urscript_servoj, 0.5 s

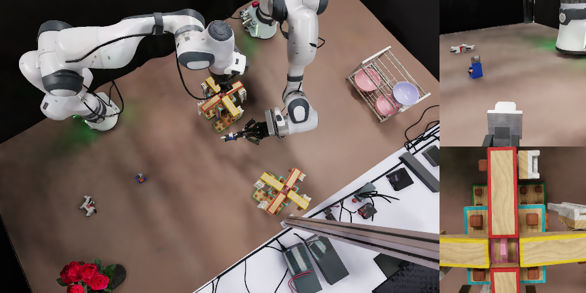R joints 29 16 35 -91 -10 104 -27, 316 20 360, 0 0 -100, 100 6 0, 39. L joints -28 45 2 -92 -82 100 139, 497 18 171, -41 -88 -25, -90 43 -6, 13. Camera 724 -233 1329, -19 12 -97, 53 85 0
servoj([0.5048, 0.2818, 0.6161, -1.5951, -0.1680, 1.8152, -0.4796]) # right
rq_move(142) # right
servoj([-0.4869, 0.7824, 0.0331, -1.6086, -1.4309, 1.7476, 2.4335]) # left
rq_move(218) # left

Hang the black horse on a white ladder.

servoj([0.5281, 0.3493, 0.6097, -1.6349, -0.2080, 1.9063, -0.4444]) # right
rq_move(141) # right
servoj([-0.4870, 0.7824, 0.0331, -1.6086, -1.4309, 1.7476, 2.4324]) # left
rq_move(255) # left
